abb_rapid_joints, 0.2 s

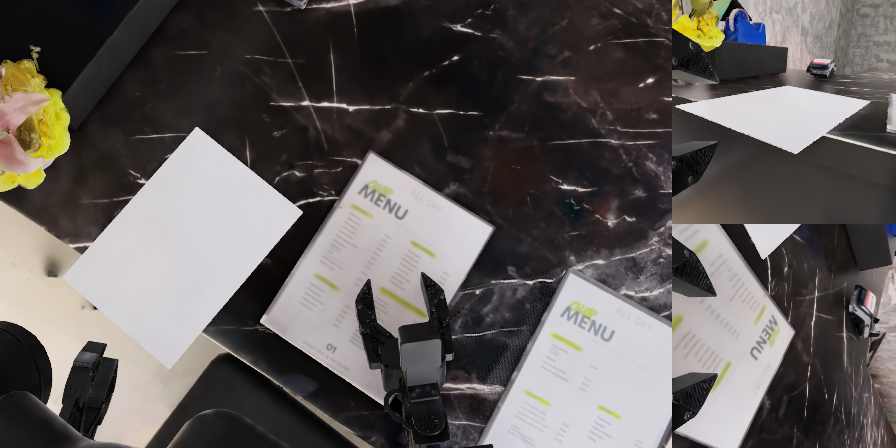R joints 6 -23 42 -103 -8 20 2, 352 44 49, 60 59 -54, 70 -71 0, 69. L joints 57 14 -21 -88 -44 21 67, 27 304 31, 86 43 -28, -21 -20 -96, 54. Camera 173 10 1172, 17 13 -98, 61 -79 0
T_ROB_R: MoveAbsJ [5.8,-23.3,42.0,-102.5,-8.4,20.1,1.5], vmax, fine, tool0;
T_ROB_R: g_MoveTo 68.9;
T_ROB_L: MoveAbsJ [57.1,14.5,-20.8,-87.6,-44.4,21.0,66.6], vmax, fine, tool0;
T_ROB_L: g_MoveTo 54.3;

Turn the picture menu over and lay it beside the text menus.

T_ROB_R: MoveAbsJ [3.9,-20.1,43.5,-95.2,-7.1,16.2,1.7], vmax, fine, tool0;
T_ROB_R: g_MoveTo 70.5;
T_ROB_L: MoveAbsJ [49.6,12.1,-21.7,-78.3,-47.7,26.0,69.9], vmax, fine, tool0;
T_ROB_L: g_MoveTo 53.8;
